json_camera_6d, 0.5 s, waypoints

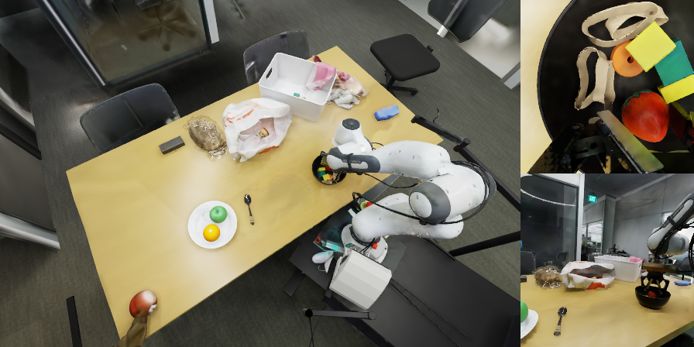R 354 -33 1315, 0 46 89, -94 -31 16, 57. Camera 1194, 0 -45 -89
{"arm": {"position": [0.354, -0.033, 1.315], "rotation": [-0.348, 0.831, -0.434, -0.937, -0.307, 0.164], "gripper": 0.057}}

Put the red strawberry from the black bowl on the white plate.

{"arm": {"position": [0.352, -0.035, 1.324], "rotation": [-0.356, 0.831, -0.429, -0.935, -0.318, 0.160], "gripper": 0.003}}
